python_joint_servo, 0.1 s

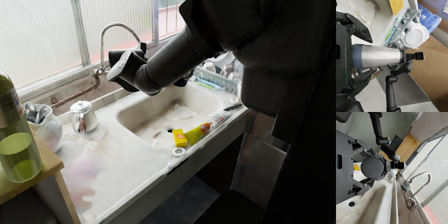R joints -13 -30 3 -91 -42 58 70, 419 -123 328, 14 98 -12, 60 -18 -78, 66. L joints -48 15 -53 -61 39 46 -77, 382 -98 295, -43 -87 -22, -64 13 75, 95. Camera -278 683 817, 57 -58 -58, -71 -70 0
right.servo_j([-0.218, -0.530, 0.058, -1.582, -0.725, 1.015, 1.214])
right.gripper.move(0.066)
left.servo_j([-0.843, 0.259, -0.921, -1.072, 0.672, 0.800, -1.349])
left.gripper.move(0.095)

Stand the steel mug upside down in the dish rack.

right.servo_j([-0.218, -0.532, 0.054, -1.584, -0.728, 1.017, 1.215])
right.gripper.move(0.025)
left.servo_j([-0.840, 0.263, -0.921, -1.074, 0.672, 0.798, -1.350])
left.gripper.move(0.094)
